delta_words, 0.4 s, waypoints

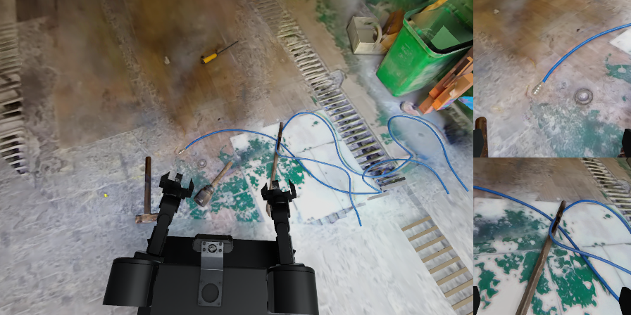R 206 1129 422, 6 40 91, 96 -28 6, 99. L -236 1133 450, 10 43 90, 94 25 -22, 99. Camera 1406, 2 90 44, 100 -2 0

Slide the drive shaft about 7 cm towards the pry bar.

L right 102 down 83 away 7 tipnear 24 cw 13 tipright 2
